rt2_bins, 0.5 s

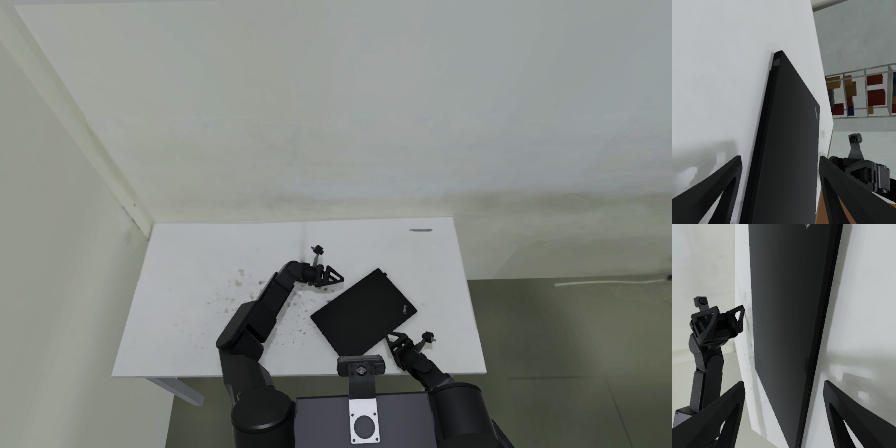R 295 -124 51, 74 53 -42, -31 -29 -90, 60. L 509 37 60, -5 -91 -41, -32 -38 87, 61. Camera -99 44 1322, 56 -1 -83, -3 -100 -1

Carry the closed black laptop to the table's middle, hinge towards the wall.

0 196 106 150 116 115 220 102 58 155 146 125 137 232 101
